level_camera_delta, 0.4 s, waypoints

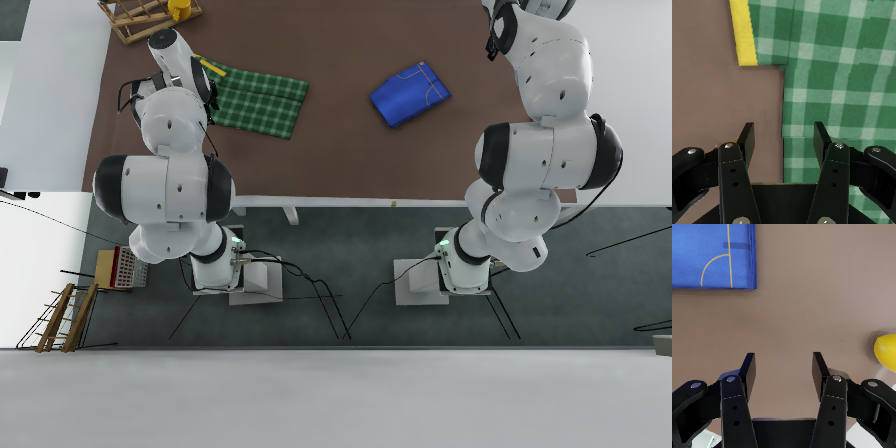R 468 910 736, 0 100 0, 85 0 53, 51. L -386 1076 632, 3 100 1, 22 -2 97, 51. Camera 1139, 0 97 25, 100 0 0

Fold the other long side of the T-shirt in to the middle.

R500500500500500500501 L493543498498499504501
